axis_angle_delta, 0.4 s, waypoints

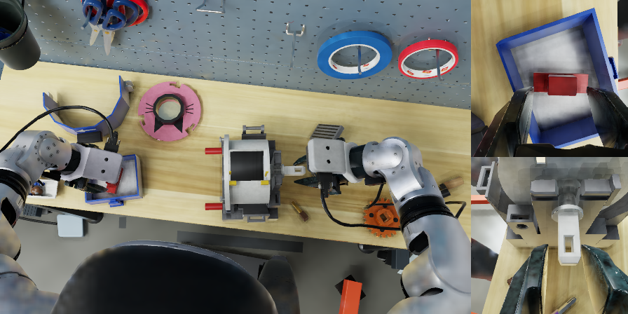R 260 -109 105, -12 73 -67, 99 15 -1, 26. L 218 239 38, -2 -34 -94, -100 6 0, 45. Camera 105 -19 811, 23 3 -97, 14 -99 0

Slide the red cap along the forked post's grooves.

right position: 0.5 -1.5 1.1; rotation: 0.68 -0.71 -0.18 0.6; gripper: 2.7
left position: -0.1 0.0 -0.1; rotation: 0.49 0.31 -0.81 0.8; gripper: 4.5
